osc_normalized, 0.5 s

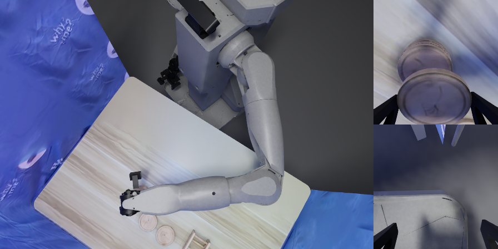R 156 -195 -403, 38 1 -93, 0 -100 -1, 89. L 641 313 79, 0 1 -100, -86 51 0, 78. Base. Camera 450 367 1091, -14 -17 -97, -78 63 0

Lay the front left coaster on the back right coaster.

[0.000, 0.000, 0.000, 0.000, 0.000, 0.000, -0.98, 0.044, -0.087, -0.008, -0.005, -0.010, -0.009, -0.60, 0.000, 0.000, 0.000]
